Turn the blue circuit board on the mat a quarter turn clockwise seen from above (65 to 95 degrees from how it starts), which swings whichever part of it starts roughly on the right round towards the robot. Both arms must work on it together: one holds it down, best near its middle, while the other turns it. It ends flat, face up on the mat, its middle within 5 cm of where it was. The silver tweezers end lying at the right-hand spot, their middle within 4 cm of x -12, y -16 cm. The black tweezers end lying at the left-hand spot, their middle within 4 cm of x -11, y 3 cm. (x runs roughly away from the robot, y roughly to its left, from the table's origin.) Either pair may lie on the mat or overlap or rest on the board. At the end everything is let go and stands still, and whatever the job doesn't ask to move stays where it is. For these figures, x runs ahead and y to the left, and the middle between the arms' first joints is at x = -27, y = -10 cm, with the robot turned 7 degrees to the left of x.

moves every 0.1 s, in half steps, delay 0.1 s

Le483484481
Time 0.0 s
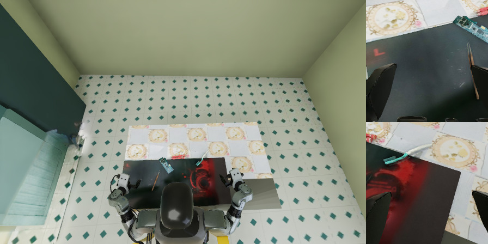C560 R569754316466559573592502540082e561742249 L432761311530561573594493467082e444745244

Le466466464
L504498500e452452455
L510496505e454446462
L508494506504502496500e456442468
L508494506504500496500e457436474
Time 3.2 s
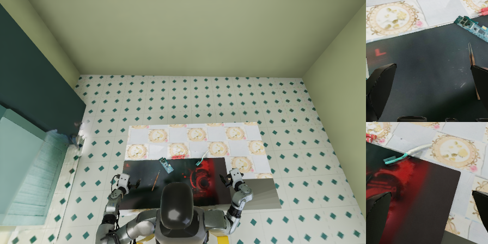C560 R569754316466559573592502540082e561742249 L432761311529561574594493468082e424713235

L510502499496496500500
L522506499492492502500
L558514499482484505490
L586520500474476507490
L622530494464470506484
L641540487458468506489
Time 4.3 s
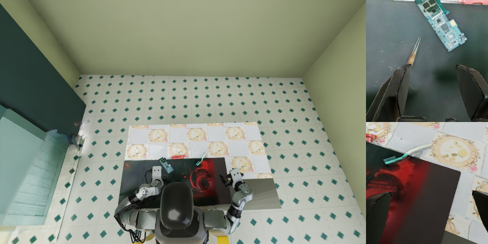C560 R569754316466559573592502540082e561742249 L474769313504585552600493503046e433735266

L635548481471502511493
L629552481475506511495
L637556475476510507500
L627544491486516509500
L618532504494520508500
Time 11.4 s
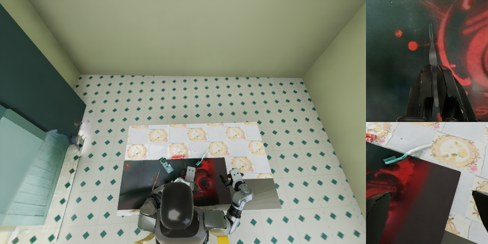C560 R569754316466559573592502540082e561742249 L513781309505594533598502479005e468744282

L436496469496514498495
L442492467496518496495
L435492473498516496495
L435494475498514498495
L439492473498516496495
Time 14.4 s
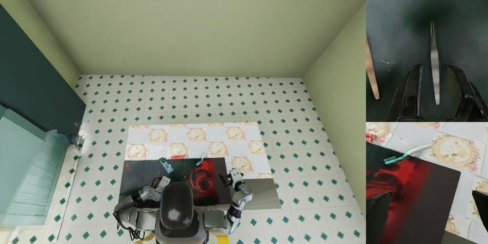C560 R569754316466559573592502540082e561742249 L475788296515595528589499455025e430733266

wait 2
L498494498
L498488498
L502476500
L506466502
L504464502
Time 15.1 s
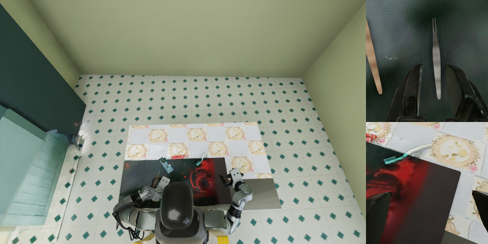C560 R569754316466559573592502540082e561742249 L474786296514595528589500455025e430731266

L504468502
L481474511504492498506
L459480520506486496506
L439490527508480494508
L436498535512482493505
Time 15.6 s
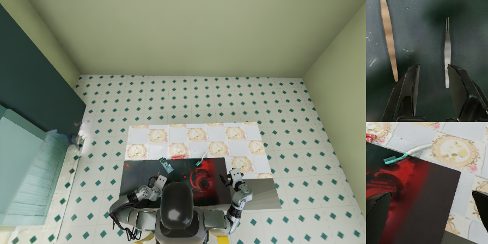C560 R569754316466559573592502540082e561742249 L469782296512595528592500460031e426727265

L442504539512484495500
L448508539512488497500
L466506530510492499500
L473504523508496500500
L487498515
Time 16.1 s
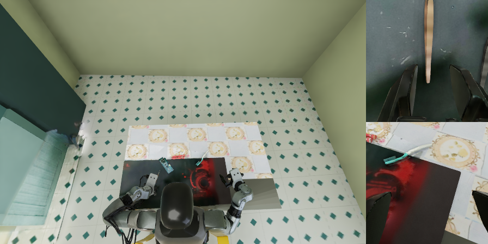C560 R569754316466559573592502540082e561742249 L459784300512594533595499469034e423720260

L489498511
L496496508e502508494
L496496508e502508496
L498496508
L497496510
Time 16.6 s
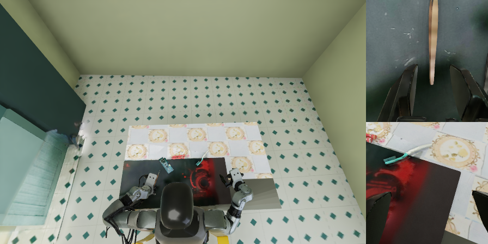C560 R569754316466559573592502540082e561742249 L458784301513593534595499469034e423721259

L498498508
L498500504
hold
hold
hold
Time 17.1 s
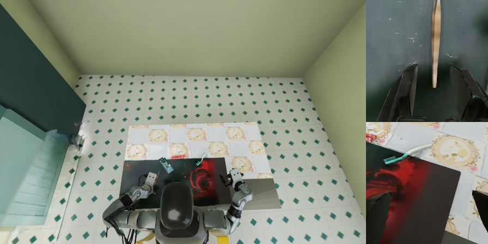C560 R569754316466559573592502540082e561742249 L457784302512593536595500469034e423721259

hold
L500506500
L500512502
L500512502
L500512500
L500512498
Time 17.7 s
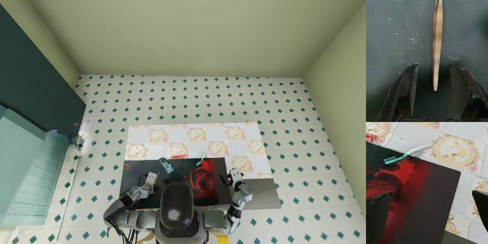C560 R569754316466559573592502540082e561742249 L457785303512593536595500470034e423722259

L502510500
L502512500
L502514500
L502512500
L502510500
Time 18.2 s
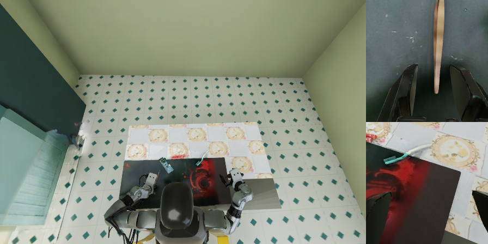C560 R569754316466559573592502540082e561742249 L457788302511593535595500469034e424724259

L502510500
L504512500
L500500500
L500500500500500500500
hold
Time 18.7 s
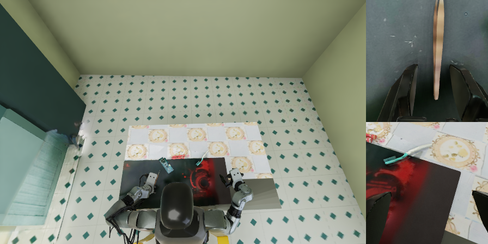C560 R569754316466559573592502540082e561742249 L457789304512592537595500469034e424725259

hold
L502502498500500500465
L502502498498500500465
L502502496498500500479
L500502496498500500494
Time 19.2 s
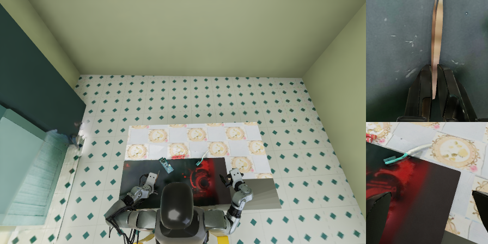C560 R569754316466559573592502540082e561742249 L457789304512592537595500469006e424725259

L500500496498500500494
L500500498500500500494
L500492498
L500484498
L500464498
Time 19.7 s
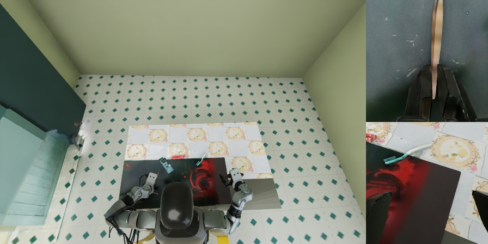C560 R569754316466559573592502540082e561742249 L457788303511592536595501469006e424724259

L502444504
L504456506
L508476504
L506490504
L504492506
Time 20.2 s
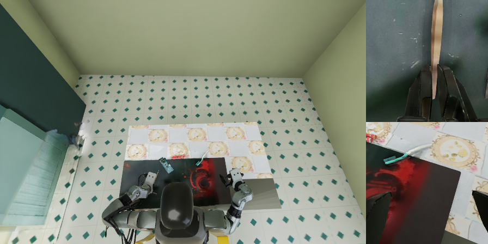C560 R569754316466559573592502540082e561742249 L457782302511593536595500469006e423720259

L502494506
L502494506
L502496506
L502496504
L500498504
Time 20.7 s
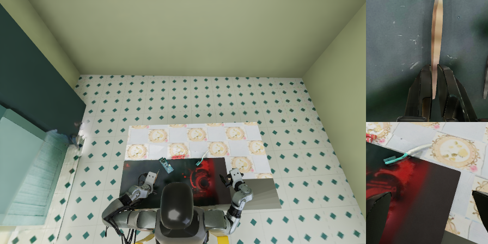C560 R569754316466559573592502540082e561742249 L457782303512592536595500469006e423720260

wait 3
L514500497500504500494
L528500491500510500494
L555500481498518500494
L574502472496524500494
L578504470496526500494
L576506464494528502494
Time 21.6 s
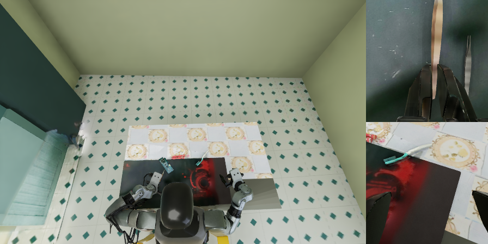C560 R569754316466559573592502540082e561742249 L467780302516592537592501460006e425725262

L578506462494528502494
L584504462494530500494
L554506469494520502494
L552504471496520502494
L562504469496524502494
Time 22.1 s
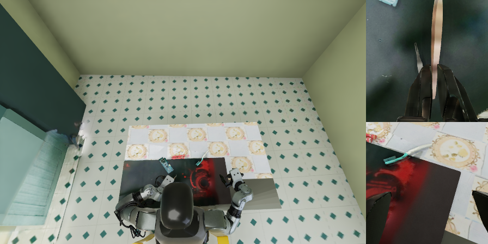C560 R569754316466559573592502540082e561742249 L481780298521592533583501445006e432734269

L584502466496530500494
L551506473496520504494
L550508471496520504494
L560506471496522504494
L584502468496530500494
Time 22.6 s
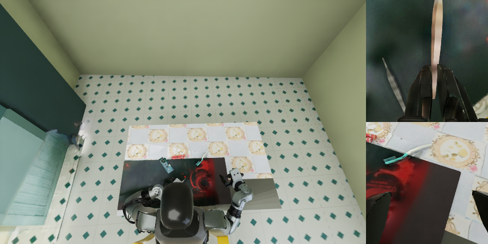C560 R569754316466559573592502540082e561742249 L495780294526592530574501433006e441739274

L551506475496520502494
L547510472496520504494
L553508475498522504494
L567504473498526500494
L551508475498522502494
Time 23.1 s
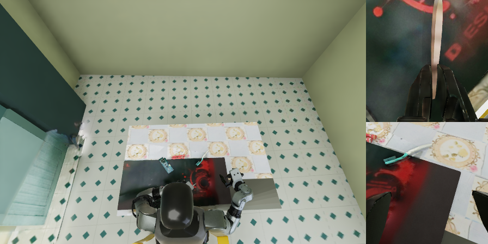C560 R569754316466559573592502540082e561742249 L509780290530592524562500422006e453743279

L531506482498514502494
L519516489500508502494
L512522491500506502494
L514524493500506500494
L514522491500506500494
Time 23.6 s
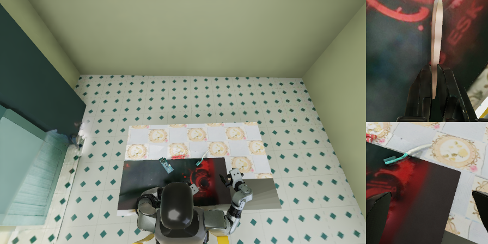C560 R569754316466559573592502540082e561742249 L514783288530593521557500418006e458744281

L512518491500506498494
L512516491
L508516492
L506514494
L506512494
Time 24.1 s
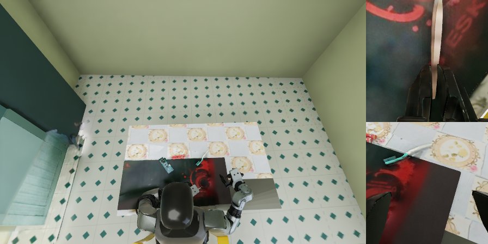C560 R569754316466559573592502540082e561742249 L515787287531593521556500417006e459744280

L506510494
L504508492500502500520
L504504492500502500520
L504502492500504500515
L506500494
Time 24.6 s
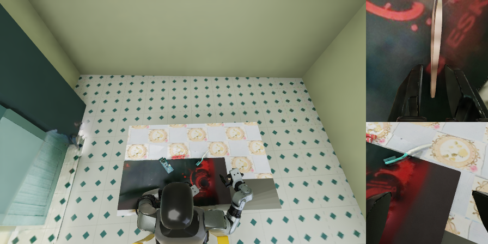C560 R569754316466559573592502540082e561742249 L515788287531593521556500417024e459745279

L506500494
L504500496
L504498498
hold
hold
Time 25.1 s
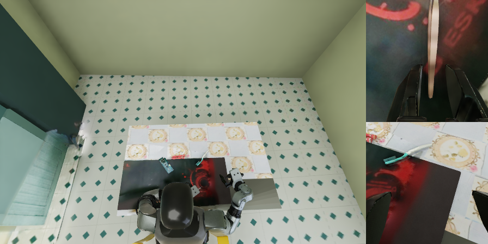C560 R569754316466559573592502540082e561741248 L515788287531593520555500416024e459745279

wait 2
Re519484483
Re538468468
R494498502e550452459
R490498503e548446462
R496498502e550438465
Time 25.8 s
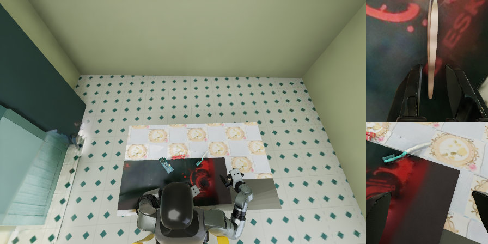C560 R569754316467560573591502540082e567736244 L516788287531593520554500416024e460745280

Re550430467
Re549420473
Re547414478
Re543410488
R502500500500506504500e538406498
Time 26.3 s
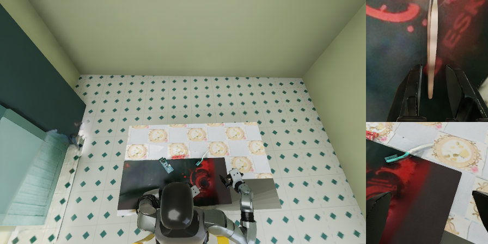C560 R568754316465560572590501543082e576724239 L516788287531593520554500416024e460745280

R504500500500506502500e530420504
R506502500500506502500
R508502500498506502500
R508504498
R506504496
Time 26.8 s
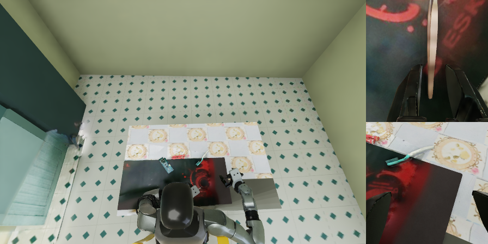C560 R568754316465559573591503541082e580714239 L516788287531593520554500416024e460745280

R504502498
hold
hold
hold
hold
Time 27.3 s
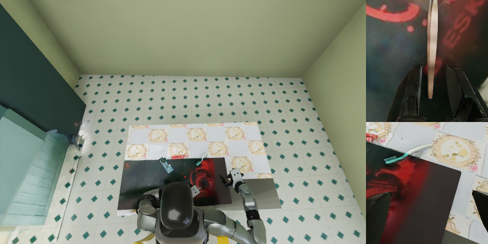C560 R569754316466559573591503540082e581712239 L516788287531593520554500416024e460745280

hold
L500494500
L500488500
L500478498
L502468496
R492502502 L500464500
R484506503502498498500 L496464504
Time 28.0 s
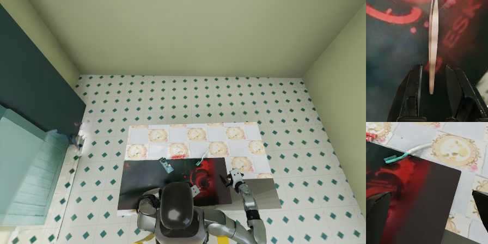C560 R569754316466560573592503540082e581712239 L515785287531593521554501416024e459744281

R458512508504492498488 L472470533494494500509
R437518513504488498488 L451474558492488500509
R417526516506486496480 L427480588490474501516
R407532513506484496486 L423482598488464499512
R399538511504482496480 L421488602488450501515
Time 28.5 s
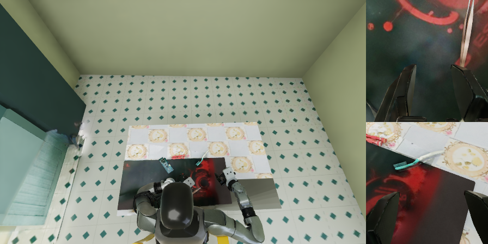C560 R558757319462557573589501545062e580716242 L506779298528594521562500421040e454740285

R399538511504480496487 L427492596490442501509
R397540511502480494480 L435496587492436502511
R399540509502478494486 L434498581492434504507
R398540507504476494480 L438498573494434502507
R398540507504476494487 L436502569494434504500
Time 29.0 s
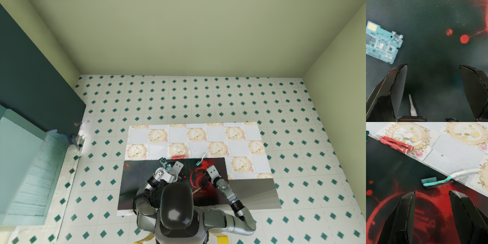C560 R536763324453554570582497557030e577726251 L493779317517595525588496453058e453740284

R399542509504478492483 L441506561496434504500e495490510
R399540511504476492489 L447506559498434504500
R401540509504474492490 L451506556498434504500
R401538511506474492500 L451506556498434504500
R399536511506474494494 L455506552498434502500
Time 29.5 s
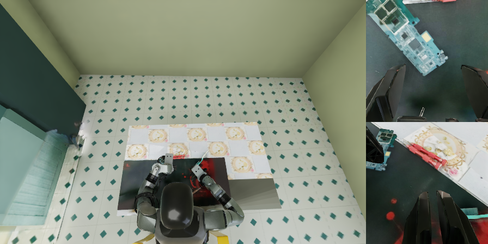C560 R515771327444552564572492569005e568736262 L483780329503597525600497498060e455739286

R397532511508472494500 L455508550498434502500e529498514
R397532511508470494500 L458508546498434502500e533496516
R395532511508468494500 L456508544498432504500
R401530511508470494500 L450508541498436506500
R407526511508472494500 L458508538498440504500
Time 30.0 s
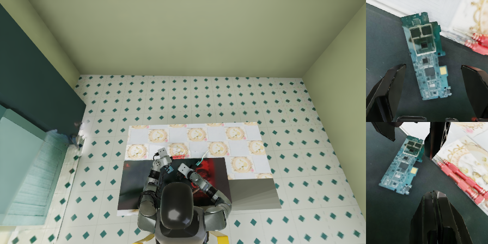C560 R494778331435552555558488580000e556740273 L476782338491597521590498544060e461738289

R423520508508476496500 L466508530498452504500
R434516507508478496500 L473506525500460502500
R450506501508482498500 L479504517500472502500
R462500502506486498500 L483500513502480502500
R474494499506490500500 L489498509502490502500
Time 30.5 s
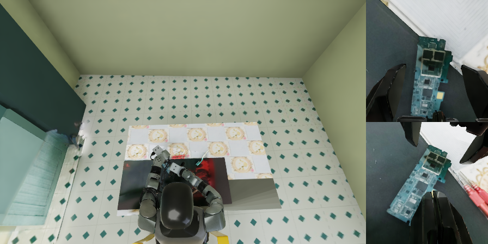C560 R483784333430552548548484586000e545741280 L471785343485598515572501569060e464734293

R476490499506490500500 L493496510
R478486497506492500500 L495494510
R478486497506492500500 L496492508
R478484497506492502500 L496492508
R478484497504492502500 L496492508
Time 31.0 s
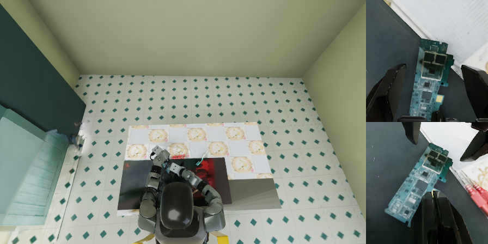C560 R482784333429552548546484587000e544741280 L470785343484598514570501571060e464733294

R482486497504494502500 L496494506
R490492499 L496494504
R496496500 L498496504
hold
hold
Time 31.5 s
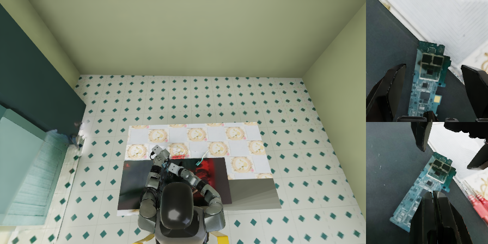C560 R480783333427551546544482588000e543740281 L470784344484597516570500571060e464733294

hold
hold
R504504500 L498506498
R506508502 L498510496498500502500
R510512503 L496514494
R508516500 L498516496
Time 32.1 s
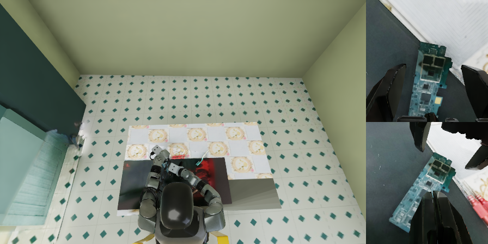C560 R480783333427551547544482588000e543740281 L469785344483597515570501572060e464733294

R504514500 L502518498
R502512498 L500516496
R502508498 L504512500
L506514500
L506512500
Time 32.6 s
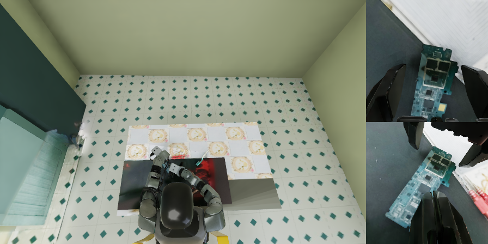C560 R481785333427550547544482588000e543740281 L469788343482597515570502572060e464733294

L506512498
L506510500
L506514500
R500500500 L500500500
L500500500500500500500
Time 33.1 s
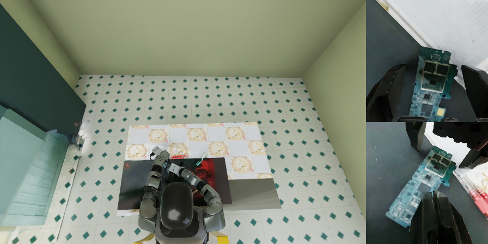C560 R481785333427550547544482588000e543740281 L469789344482597515570502572060e465731295

hold
hold
R500504500 L506502500500500500474
R500510500 L508502502500500500474
R500512502 L506502502500500500484
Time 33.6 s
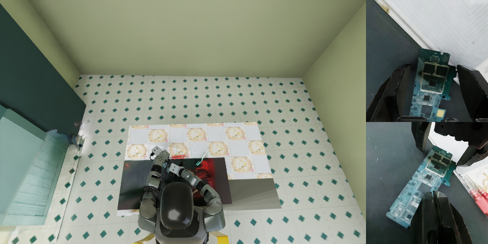C560 R481786333427551546544482588000e542741281 L469789344481597515569502572048e465731295

R502510502 L504502500500502498490
R504508502 L502502500500502498490
R506508500 L504500500500502498490
R504508500
R506508500
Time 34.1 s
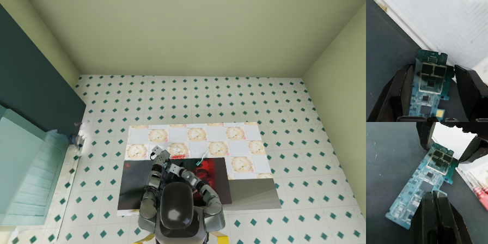C560 R481787333427549547544482588000e541741281 L469789345482597515569502572045e465731295

R506506500
R506506500
R506506500
R504506500
R504506500
R506506500
R504506500
R504504500
R504504500
R502504498
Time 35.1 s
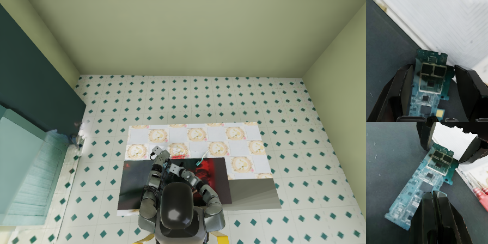C560 R480787333426549546544482588000e541741281 L469789345482597515570502572045e465731295

R502504498
hold
R496502496 L500496496500504500490
R488500491498502496500 L502490494500510498490
R481500485498504496500 L497490490500522500490
R475502477 L493492490498532500490
R473502477498504500500 L492492494498540500490
R473502479 L494494496500542500490
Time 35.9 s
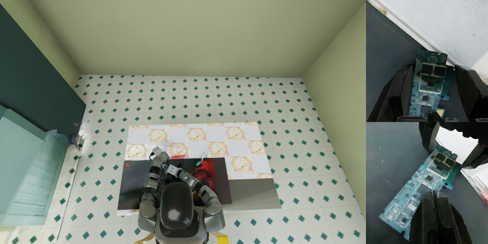C560 R477787331428551548545482587000e540741280 L468788343485597518579501561045e462733293

R475502479500504500500 L496496494500542500490
R477502481 L498496494500542500490
R479502481500504500500 L498496494498540500490
R479502483 L498496494500540502490
R481502485500504500500 L500494496500542502490
